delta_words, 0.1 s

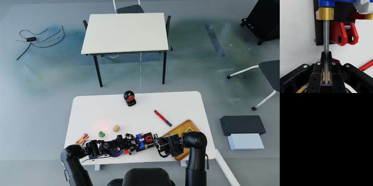R 100 1211 252, -9 97 25, -29 -26 92, 10. L -36 1188 258, 82 50 26, 30 2 -95, 39. Camera 1292, -2 87 49, 100 2 0

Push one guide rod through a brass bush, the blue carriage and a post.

R left 4 near 1 tipaway 0 close 10 L tipaway 0 close 5
